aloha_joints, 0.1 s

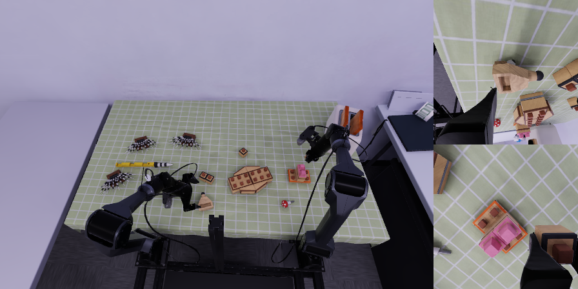R joints -15 105 -80 11 62 -64, 380 -361 105, 16 10 -98, 71 -70 5, 31. L joints -18 74 -31 -40 38 -85, 202 138 75, 17 -49 -86, 98 13 12, 99. Camera -195 18 1016, 57 4 -82, 3 -100 -2
[-0.318, 1.289, -0.539, -0.698, 0.659, -1.483, 0.99, -0.265, 1.825, -1.394, 0.190, 1.087, -1.125, 0.31]

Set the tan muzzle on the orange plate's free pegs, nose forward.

[-0.373, 1.206, -0.362, -0.932, 0.498, -1.411, 1.00, -0.160, 1.861, -1.475, 0.161, 1.107, -0.997, 0.00]
